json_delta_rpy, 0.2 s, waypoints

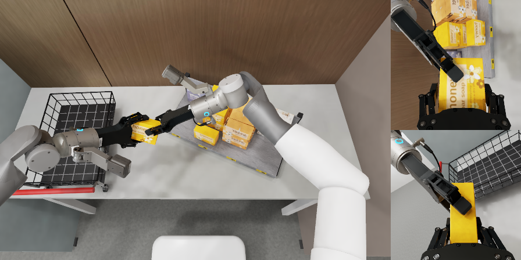R 460 125 266, -19 91 -37, 86 -2 -50, 34. L 457 151 264, 48 -68 -56, -49 32 -81, 71. Camera 139 -25 879, 45 3 -89, 0 -100 -3

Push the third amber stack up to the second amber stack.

{"right": {"position": {"x": 0.1, "y": -0.4, "z": 0.3}, "rotation": {"roll": 0.1, "pitch": -0.1, "yaw": 0.0}, "grip": 0.00}, "left": {"position": {"x": -6.2, "y": 7.6, "z": 6.6}, "rotation": {"roll": 0.1, "pitch": 0.1, "yaw": -0.2}, "grip": 1.00}}
